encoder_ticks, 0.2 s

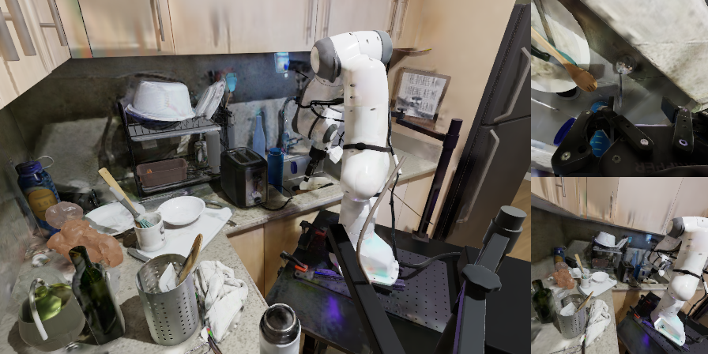R joints -2 9 -51 -146 46 151 -97, 284 -374 206, 23 3 -97, -4 100 2, 75. Camera -67 775 818, 40 -79 -46, -89 -45 0
2020,2156,1469,392,2572,3771,941,75

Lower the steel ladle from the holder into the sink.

2032,2144,1459,381,2592,3784,920,75
